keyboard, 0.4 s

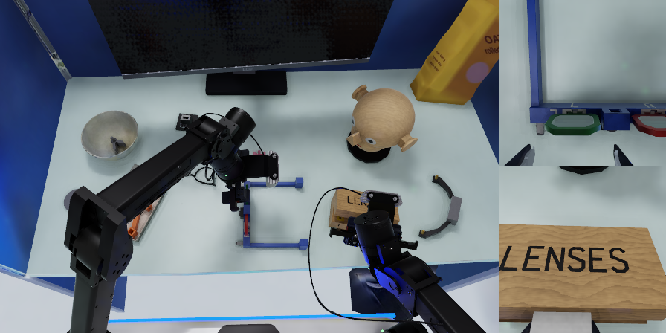R 261 782 264, 13 75 65, 98 0 -20, 36. L -14 779 353, 28 96 0, 0 0 -100, 55. Camera 864, 0 89 46, 100 0 0

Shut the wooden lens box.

R> a1 f12 s4 i1 x3 L> x1
